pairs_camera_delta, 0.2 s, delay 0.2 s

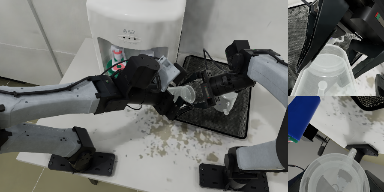R 124 -2 694, -83 28 48, 28 96 -7, 60. L 104 3 671, 81 7 58, 45 56 -69, 92. Camera 719, 0 -58 -82

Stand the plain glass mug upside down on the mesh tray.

R: position x=+0 y=+0 z=-1 rotation rx=+0.0 ry=-0.2 rz=+0.1 grip=-8 | L: position x=-25 y=+9 z=-1 rotation rx=-1.2 ry=-3.5 rz=+1.4 grip=+1
